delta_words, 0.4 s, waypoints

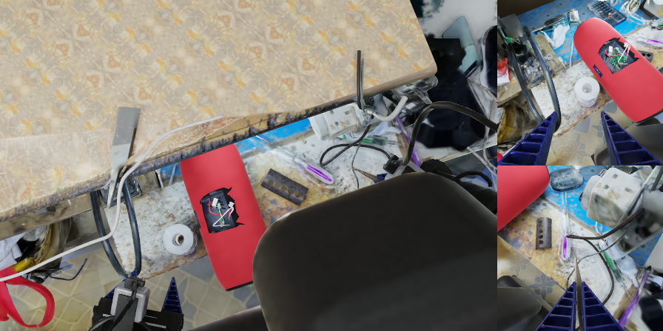R 214 996 136, -56 73 39, 54 -4 84, 9. L -145 957 -21, 14 66 74, 98 1 -20, 57. Camera 1107, 0 99 16, 100 0 0

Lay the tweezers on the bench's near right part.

R right 25 down 6 away 1 tipaway 0 close 9 L right 0 tipaway 0 close 1
